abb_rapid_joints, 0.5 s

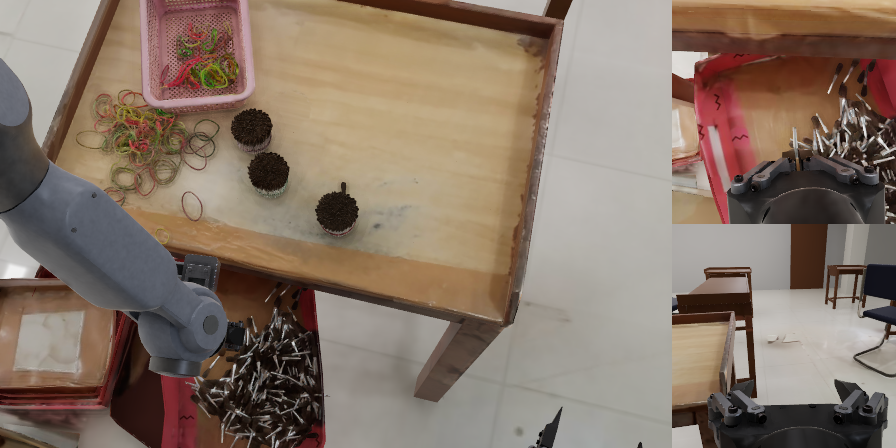R joints -100 70 31 127 16 -14 -1, 416 -213 305, 95 14 -29, 15 -99 2, 90. L joints 163 45 -66 -106 -152 -24 -37, 304 267 40, 19 9 -98, 45 -89 1, 5. Camera 144 -44 1193, 33 22 -92, 56 -83 0
T_ROB_R: MoveAbsJ [-99.9,70.4,30.7,127.4,16.0,-14.3,-0.9], vmax, fine, tool0;
T_ROB_R: g_MoveTo 89.8;
T_ROB_L: MoveAbsJ [163.1,45.1,-65.6,-105.9,-152.0,-24.0,-36.8], vmax, fine, tool0;
T_ROB_L: g_MoveTo 4.7;

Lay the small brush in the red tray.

T_ROB_L: MoveAbsJ [164.3,45.8,-65.8,-104.6,-152.1,-24.2,-36.1], vmax, fine, tool0;
T_ROB_L: g_MoveTo 0.0;
